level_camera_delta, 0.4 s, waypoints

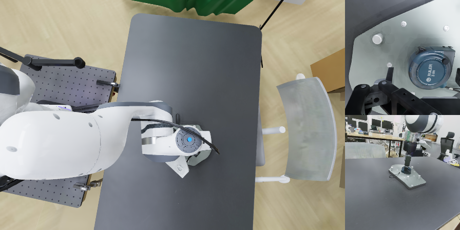R 49 825 10, 1 100 -2, -74 2 67, 88. Camera 875, 0 99 16, 100 0 0

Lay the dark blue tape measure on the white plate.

R493403501502500501500
